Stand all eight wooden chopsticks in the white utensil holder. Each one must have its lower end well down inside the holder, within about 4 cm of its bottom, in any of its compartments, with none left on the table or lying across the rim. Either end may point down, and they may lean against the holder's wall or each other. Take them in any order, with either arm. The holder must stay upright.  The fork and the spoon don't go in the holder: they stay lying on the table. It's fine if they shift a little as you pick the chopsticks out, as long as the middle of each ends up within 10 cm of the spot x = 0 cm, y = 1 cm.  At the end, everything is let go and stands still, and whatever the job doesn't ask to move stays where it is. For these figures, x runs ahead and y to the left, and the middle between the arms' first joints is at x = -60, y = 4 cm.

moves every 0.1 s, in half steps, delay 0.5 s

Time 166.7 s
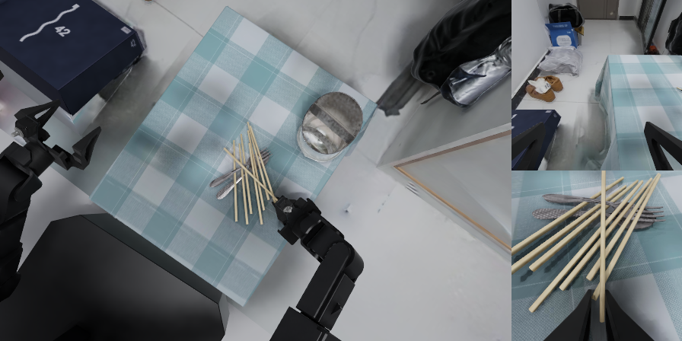C585 R513730250446567551569500573009e517670163 L412689294552536577583499445099e342715210

R506460499
R514416507509496485495
R516380517514492472495
R525348533523482451495e535438476
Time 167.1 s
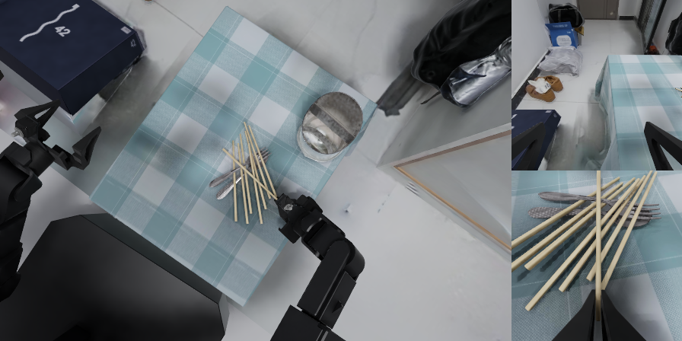C585 R514730251447568550569500572006e517669164 L412689294552536577583499445099e342715210

R536342543525478435495e539416494
R543338549521470422495
R537348552517468419496
R532360554507466421496
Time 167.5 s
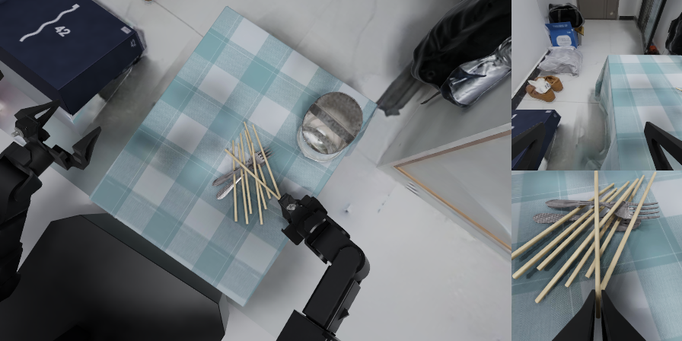C585 R516721250451571550569497572006e519667162 L412689294552536577583499445099e342715210

R535362552502464419496e512362549
R540362559495464417496e497336560
R542368558487464414496
R546378567480468422496
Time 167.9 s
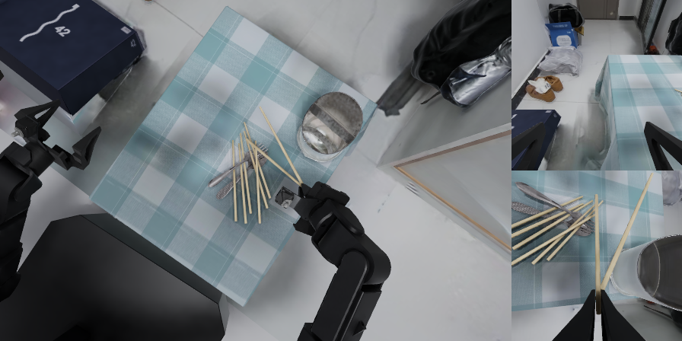C585 R527692258479581555548460578005e525652161 L412689294552536577583499445099e342715210

R544386573473470427496
R565398570473480436496
R575408564475488446496
R570442546482496462496
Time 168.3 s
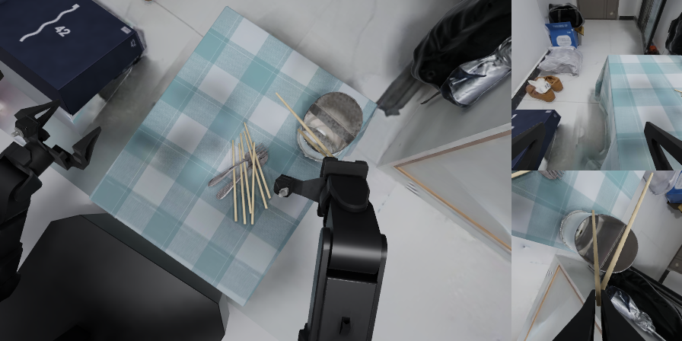C585 R541661268520582553494447585005e524621173 L412689294552536577583499445099e342715210

R551466533490502476496
R530486513497504488496
R511496506
R498502505
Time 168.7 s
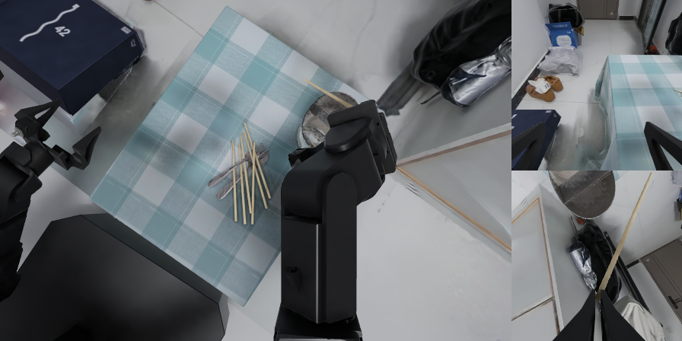C585 R548642281542577547459470586005e514598186 L412689294552536577583499445099e342715210

R494504507
R496502506
R493504505
R495504504
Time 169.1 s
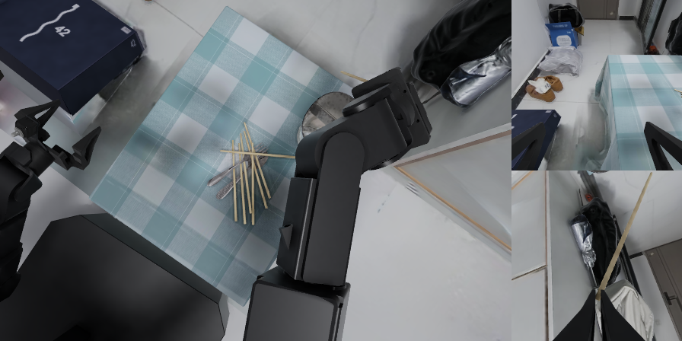C585 R557636286553574542456481588005e505593196 L412689294552536577583499445099e342715210

R495504504
R496502502
hold
hold
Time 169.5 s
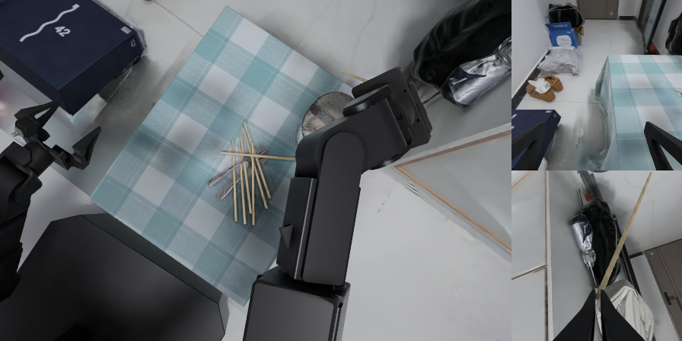C585 R557636286553574542456481588005e505593197 L412689294552536577583499445099e342715210

hold
R497490493497498503496
R493478483496498506496
R489480470493496520496
